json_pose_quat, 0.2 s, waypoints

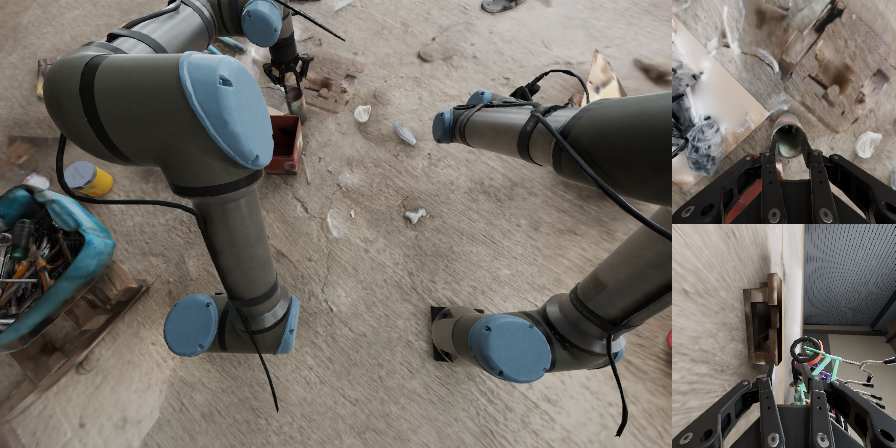R 577 -612 145, 2 -97 -24, 1 -24 97, 45. L 716 212 131, -1 0 -100, 36 -93 0, 40. Camera 57 10 749, 31 5 -95, 6 -100 -3
{"right": {"position": [0.577, -0.612, 0.145], "rotation": [0.616, 0.788, 0.010, 0.003], "gripper": 0.045}, "left": {"position": [0.716, 0.212, 0.131], "rotation": [0.000, -0.983, -0.184, 0.003], "gripper": 0.040}}

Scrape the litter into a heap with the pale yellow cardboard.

{"right": {"position": [0.578, -0.656, 0.124]}, "left": {"position": [0.673, 0.252, 0.178], "rotation": [0.007, -0.988, -0.151, -0.032]}}
